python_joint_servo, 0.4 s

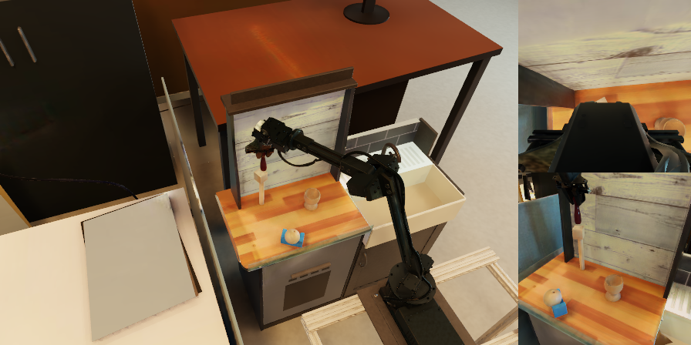R joints 31 28 -23 -15 63 38, 422 210 225, 44 -3 -90, -5 -100 1, 16. Camera -270 427 931, 65 -19 -73, -29 -96 -1
arm.servo_j([0.550, 0.480, -0.409, -0.264, 1.093, 0.661])
arm.gripper.move(0.016)

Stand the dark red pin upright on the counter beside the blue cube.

arm.servo_j([0.548, 0.460, -0.392, -0.262, 1.073, 0.654])
arm.gripper.move(0.009)
